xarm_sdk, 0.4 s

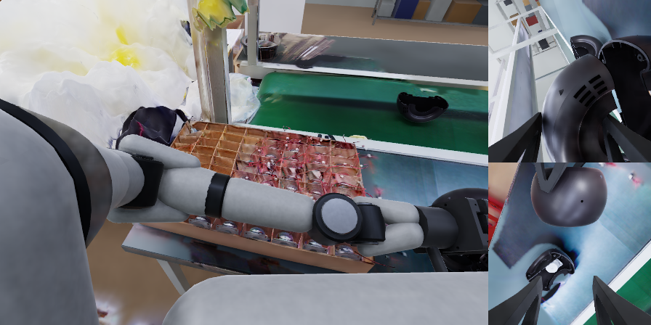R 270 -369 269, 1 0 -100, 96 29 1, 44. L 231 -302 126, 0 -98 -20, 35 19 -92, 51. Base. Camera 62 60 459, 70 0 -72, -1 -100 -1
right.set_servo_cartesian([269.7, -369.2, 269.3, 179.6, 0.3, 106.8])
right.set_gripper_position(412)
left.set_servo_cartesian([231.0, -301.7, 126.0, -102.2, 20.2, 175.9])
left.set_gripper_position(484)
base.move(0.0, 0.0, 0.0)

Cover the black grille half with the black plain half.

right.set_servo_cartesian([269.7, -369.2, 269.3, 179.6, 0.4, 106.8])
right.set_gripper_position(420)
left.set_servo_cartesian([232.7, -301.8, 120.4, -102.3, 20.4, 175.7])
left.set_gripper_position(111)
